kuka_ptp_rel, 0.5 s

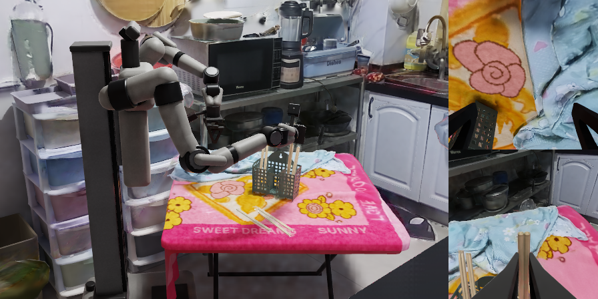R joints -15 12 -18 -98 12 23 -49, 576 55 266, 36 91 -20, 93 -37 -6, 9. L joints -46 85 -58 -129 -45 -48 -58, 291 227 200, -1 1 -100, -1 100 1, 89. Camera 37 -1744 871, 14 93 -34, 99 -15 0

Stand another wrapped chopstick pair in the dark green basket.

R: PTP_REL {A1 2.53, A2 -0.50, A3 -0.20, A4 5.25, A5 -2.36, A6 -7.16, A7 -1.01}
R: GRIP(0.0)
L: GRIP(89.0)
